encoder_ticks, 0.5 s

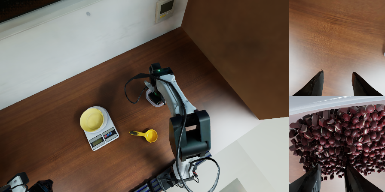R joints -16 121 91 -68 3 -24, 353 -360 49, -14 -3 -99, 15 -99 1, 28. L joints -11 68 60 -63 -9 -24, 250 228 168, 32 9 -94, 27 -96 0, 41. Camera 226 -196 726, 27 -14 -95, -49 -87 0
1861,3421,3088,1269,2087,1769,28,1919,2824,2726,1328,1945,1775,41

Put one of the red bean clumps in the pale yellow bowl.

1860,3421,3078,1273,2090,1772,20,1919,2824,2726,1328,1945,1775,41
